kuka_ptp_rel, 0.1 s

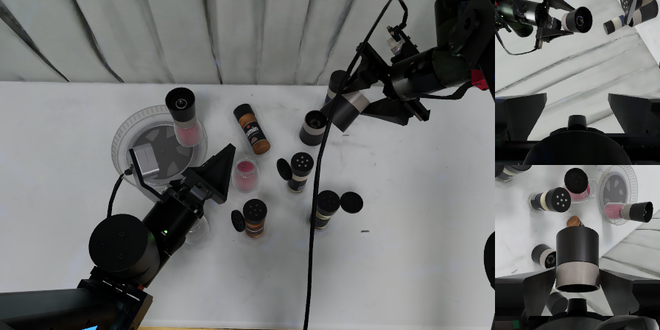R joints -1 139 132 -70 -37 22, 518 -157 210, 18 60 -78, 26 73 63, 50. L joints -24 106 27 80 8 -64, 389 50 243, 85 -53 1, 24 37 -90, 79. Camera 149 1 719, 44 2 -90, 3 -100 -1

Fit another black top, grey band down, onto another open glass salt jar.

R: PTP_REL {A1 0.47, A2 -0.13, A3 0.26, A4 -0.77, A5 -1.16, A6 4.17}
R: GRIP(31.8)
L: PTP_REL {A1 0.18, A2 -0.42, A3 -0.04, A4 -0.61, A5 0.01, A6 0.09}
L: GRIP(79.9)
